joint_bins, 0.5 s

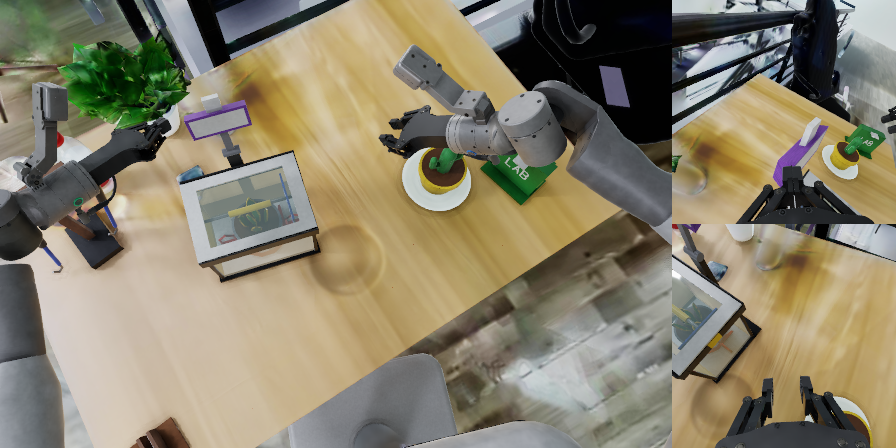R joints 85 50 -85 -96 87 47 0, 547 -77 309, 49 51 -71, 72 -69 0, 26. L joints -45 54 29 -70 -65 39 -46, 598 271 359, 60 -76 -26, -64 -65 41, 0. Camera 177 83 1025, 31 -6 -95, -18 -98 0

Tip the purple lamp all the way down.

128 128 128 128 128 128 128 92 78 99 162 164 170 125 109 0
